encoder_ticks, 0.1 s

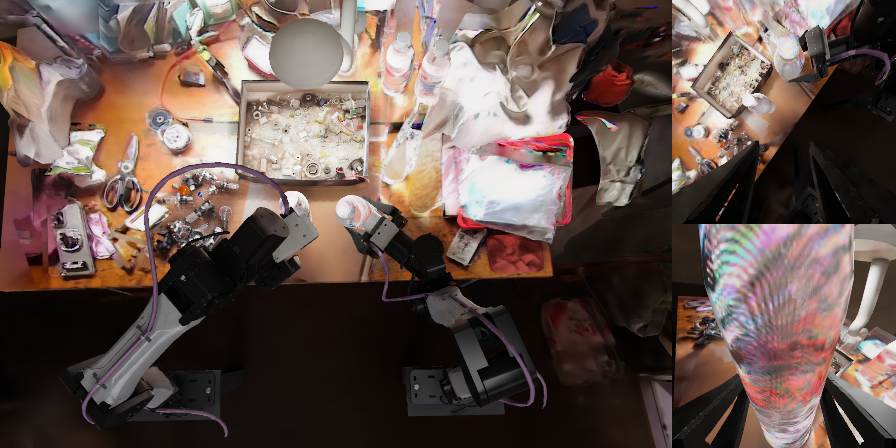R joints 19 94 25 61 -29 -19, 352 -101 171, 66 74 -12, 74 -62 26, 62. L joints -48 96 117 -82 -2 8, 253 35 343, 35 -34 -87, -81 -58 -9, 51. Camera 83 -57 1254, 22 0 -97, -2 -100 0
2265,3120,2332,2747,1719,1832,62,1498,3141,3384,1115,2029,2135,51

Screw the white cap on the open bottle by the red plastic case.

2162,3169,2373,2712,1577,1857,22,1533,3118,3349,1139,2036,2121,52
